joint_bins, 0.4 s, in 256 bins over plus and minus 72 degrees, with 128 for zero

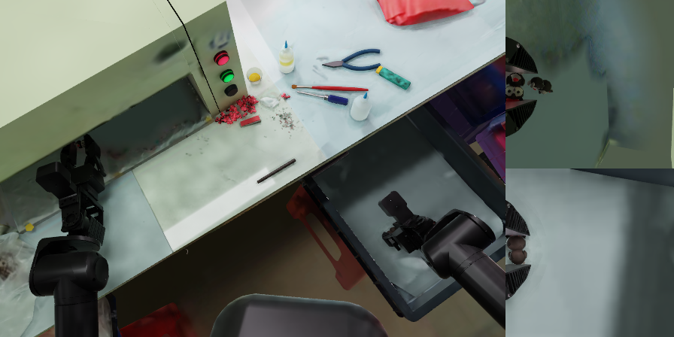R joints -5 -44 40 -94 -23 54 13, 305 -280 -282, 18 15 -97, 65 -76 0, 31. L joints 21 25 21 -116 34 24 14, 471 489 31, 91 31 -30, 32 -95 0, 30. Camera 147 -4 878, 29 10 -95, 1 -100 -10

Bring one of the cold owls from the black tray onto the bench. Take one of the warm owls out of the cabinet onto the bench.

132 122 123 116 123 135 126 0 137 127 133 116 131 131 130 0
